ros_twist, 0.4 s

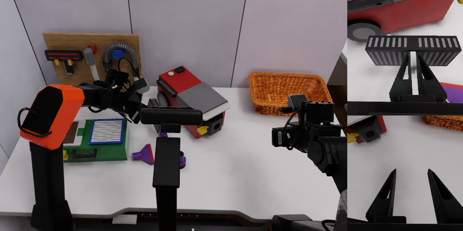R 200 -310 210, 81 13 -58, 16 -99 0, 43. L 369 83 110, 33 -74 -59, -92 -38 -3, 7. Camera -385 -19 859, 70 2 -71, 3 -100 0

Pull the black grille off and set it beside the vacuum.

right_twist: {linear: {x: 0.000, y: 0.000, z: 0.000}, angular: {x: 0.00, y: 0.00, z: 0.00}}
right_gripper: {position: 0.044}
left_twist: {linear: {x: -0.049, y: -0.148, z: -0.100}, angular: {x: 0.27, y: 0.09, z: -0.60}}
left_gripper: {position: 0.000}
